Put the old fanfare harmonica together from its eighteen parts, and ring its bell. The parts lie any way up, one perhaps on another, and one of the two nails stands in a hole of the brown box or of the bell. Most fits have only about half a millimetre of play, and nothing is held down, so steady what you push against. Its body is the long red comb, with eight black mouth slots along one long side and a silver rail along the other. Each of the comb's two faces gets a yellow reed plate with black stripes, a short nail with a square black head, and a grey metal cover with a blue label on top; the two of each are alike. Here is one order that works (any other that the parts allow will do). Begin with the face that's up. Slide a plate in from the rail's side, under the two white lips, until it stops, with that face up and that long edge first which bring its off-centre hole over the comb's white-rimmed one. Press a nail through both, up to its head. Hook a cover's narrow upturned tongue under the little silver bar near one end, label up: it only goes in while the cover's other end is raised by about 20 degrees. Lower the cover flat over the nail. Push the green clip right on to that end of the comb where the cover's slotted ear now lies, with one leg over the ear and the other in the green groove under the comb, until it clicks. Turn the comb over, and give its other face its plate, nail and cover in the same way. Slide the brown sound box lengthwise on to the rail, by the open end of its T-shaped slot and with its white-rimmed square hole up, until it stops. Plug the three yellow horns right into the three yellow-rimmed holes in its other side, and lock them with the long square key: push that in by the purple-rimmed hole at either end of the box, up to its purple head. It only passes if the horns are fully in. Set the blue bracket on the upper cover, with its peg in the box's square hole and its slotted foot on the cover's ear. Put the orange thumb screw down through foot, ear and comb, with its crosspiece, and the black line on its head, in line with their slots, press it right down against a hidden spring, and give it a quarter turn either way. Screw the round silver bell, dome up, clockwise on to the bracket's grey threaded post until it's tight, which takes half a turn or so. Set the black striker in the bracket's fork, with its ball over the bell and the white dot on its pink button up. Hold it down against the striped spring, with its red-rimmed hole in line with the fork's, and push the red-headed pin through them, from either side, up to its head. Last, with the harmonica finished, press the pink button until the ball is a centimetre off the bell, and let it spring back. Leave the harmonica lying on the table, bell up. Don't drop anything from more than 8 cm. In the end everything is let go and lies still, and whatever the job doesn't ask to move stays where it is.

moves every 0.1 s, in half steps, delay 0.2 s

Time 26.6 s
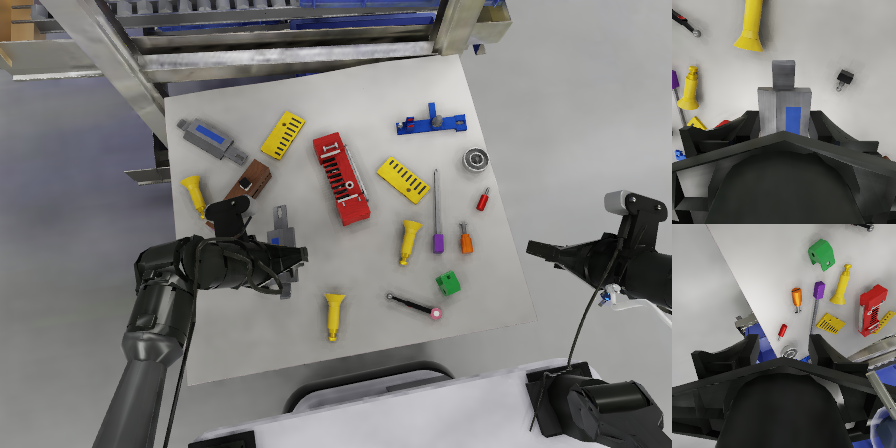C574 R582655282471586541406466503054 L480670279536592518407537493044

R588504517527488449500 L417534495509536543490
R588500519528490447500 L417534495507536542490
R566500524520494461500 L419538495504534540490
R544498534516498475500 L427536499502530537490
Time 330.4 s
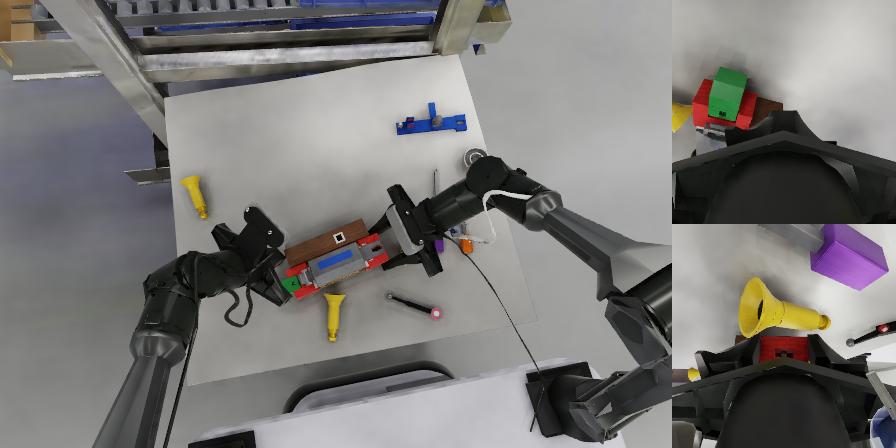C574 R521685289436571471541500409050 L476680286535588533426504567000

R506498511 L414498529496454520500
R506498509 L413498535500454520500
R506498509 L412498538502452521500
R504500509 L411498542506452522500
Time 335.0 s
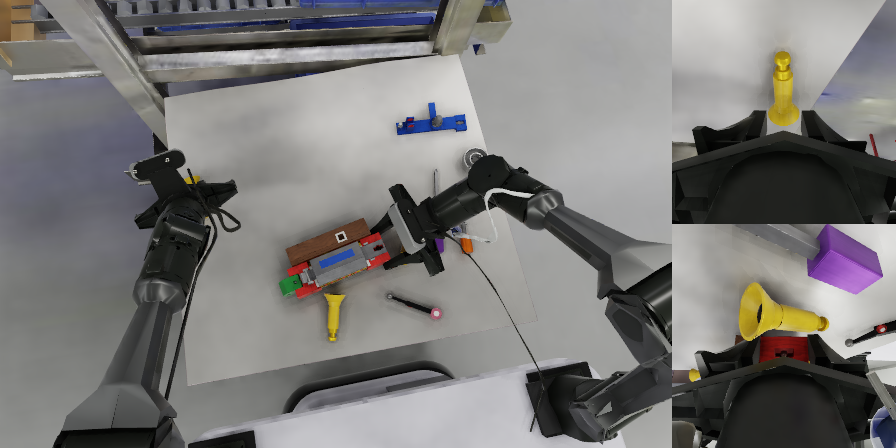C574 R521685289435571471539499408050 L439679314475578557408500460032

L500528502498500500500
L497528503
L497526503
L497526503
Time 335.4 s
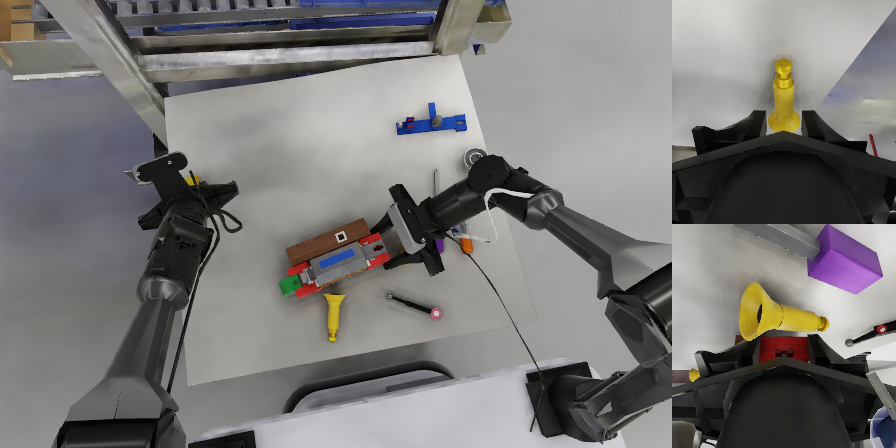C574 R521685289435571471539499408050 L439682315475578558408500460032

L497526503500498500500
L497524503
L498518502
L498514500
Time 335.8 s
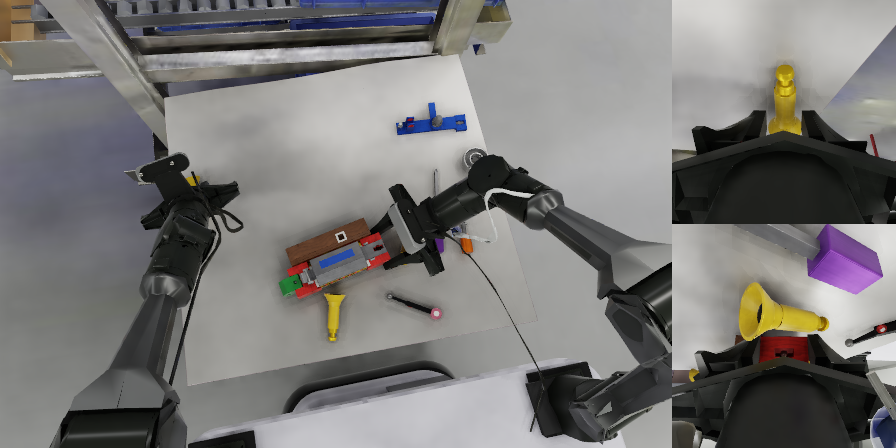C574 R521685289435571471539499408050 L438684316475577558408501460032

L498512498
L498512498
L498512498
L498510498
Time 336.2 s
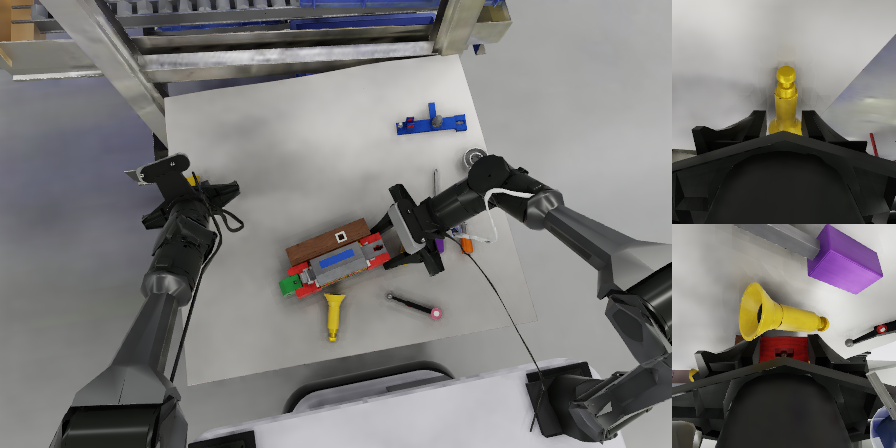C574 R521685289435571471539499408050 L438685316475577559408501460032

L498506498
hold
hold
hold
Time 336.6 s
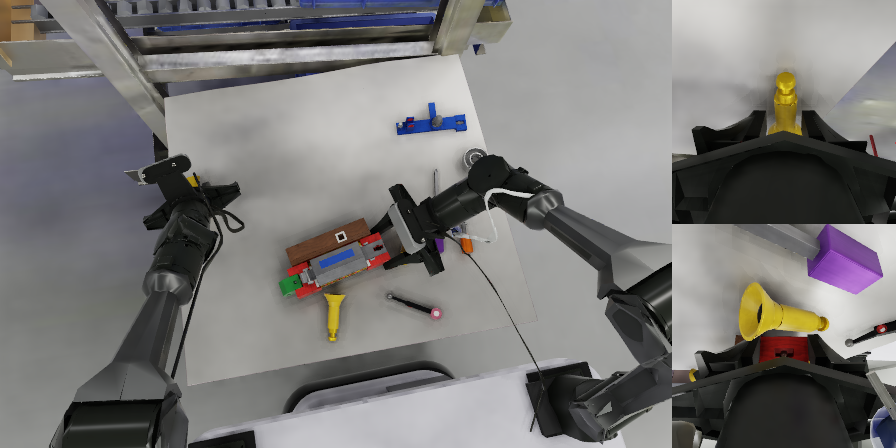C574 R521685289435571471539499408050 L438686316475578558408501460032

L498500498498500502468
L498500498498500502468
L498500498500500500482
L498500498500500500484
L498500498500500500484
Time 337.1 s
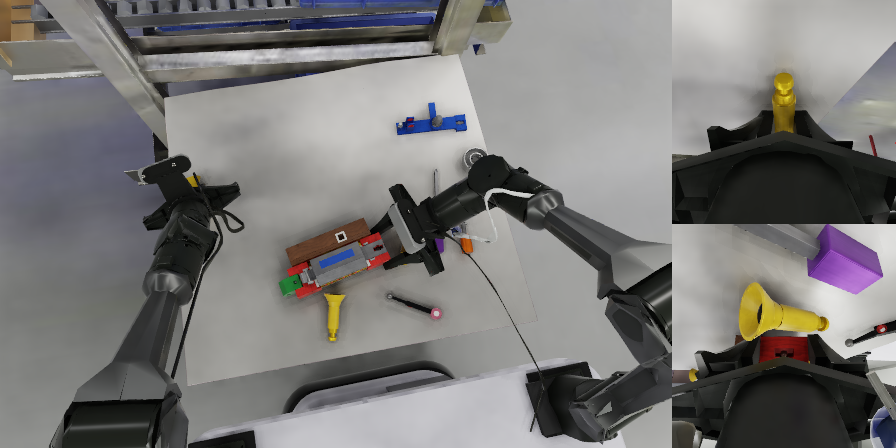C574 R521685289435571471539499408050 L438686316475578558408500460017

L498500498500500500484
L507472497
L513444499500500498490
L541444499500502492490
L570448507505504485490
L584462510506506483490
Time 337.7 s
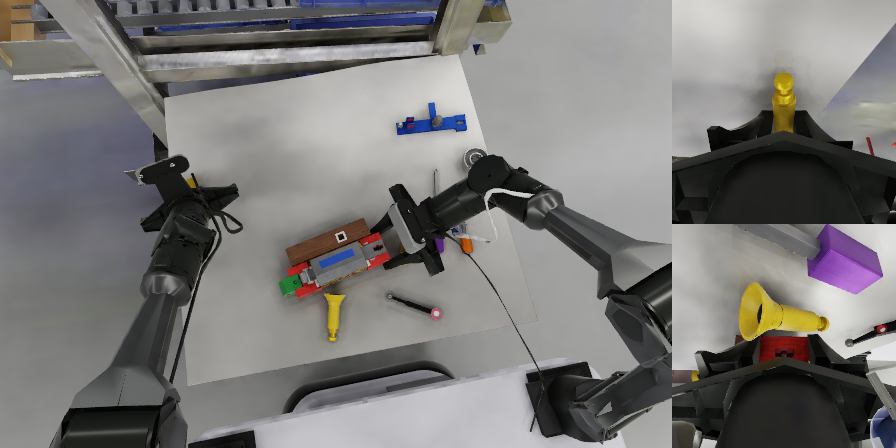C574 R521685289435571471539499408050 L439683314475580555409500459017

L591474507506506481490
L595478506506506481490
L589480507506506481490
L591484503506506481490
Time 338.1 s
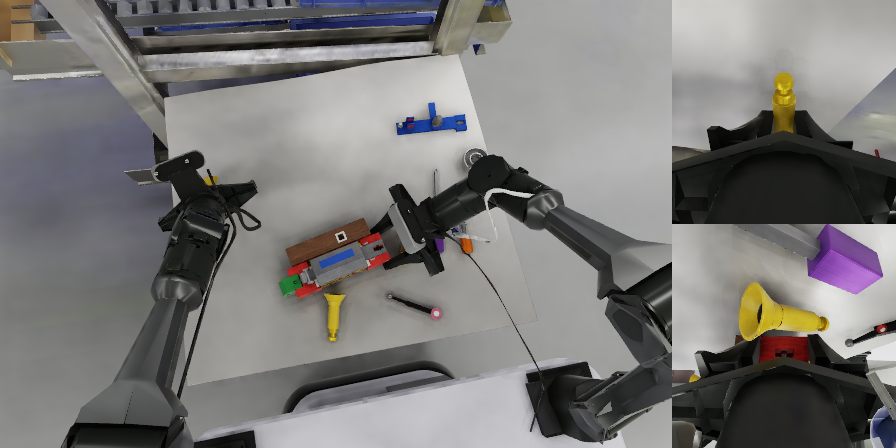C574 R521685289435571471539499408050 L451681313483582555408507461017

L594486500505504478490
L590486499504502480490
L585488496504502480490
L575488495504502482490
